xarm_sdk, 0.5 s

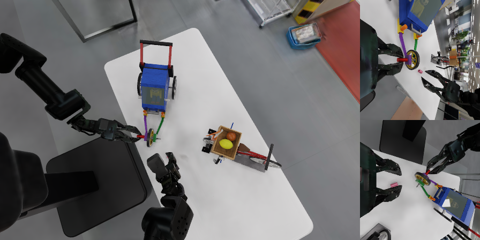R 389 -101 64, 0 57 -82, 99 13 8, 37. L 323 38 49, 70 -44 -57, -53 -85 -1, 15. Camera 449 -166 899, 10 22 -97, 91 -42 0
right.set_servo_cartesian([389.2, -101.1, 63.8, 174.1, -34.3, 100.8])
right.set_gripper_position(343)
left.set_servo_cartesian([322.9, 38.5, 49.4, -179.4, -55.6, -32.7])
left.set_gripper_position(137)

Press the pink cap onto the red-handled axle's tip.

right.set_servo_cartesian([413.5, -116.8, 57.7, 176.8, -25.5, 111.1])
right.set_gripper_position(355)
left.set_servo_cartesian([322.8, 38.3, 49.3, -179.3, -55.6, -32.7])
left.set_gripper_position(0)
